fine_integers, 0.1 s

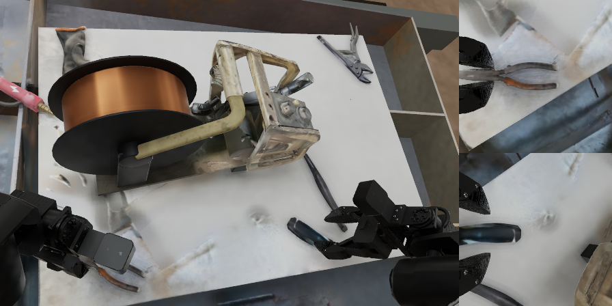R 313 -239 63, 22 30 -93, 82 -58 1, 57. L 284 243 26, -11 -24 -97, -91 42 0, 18. Camera 166 195 850, 37 -27 -89, -9 -96 26
31256,-23901,6302,-25971,-13487,-5097,5698,28370,24298,2586,15673,-24522,2070,1803

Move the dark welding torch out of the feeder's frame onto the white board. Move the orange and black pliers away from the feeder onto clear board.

31278,-23884,6327,-25970,-13500,-5091,5722,28461,24286,1991,15634,-24556,2107,368
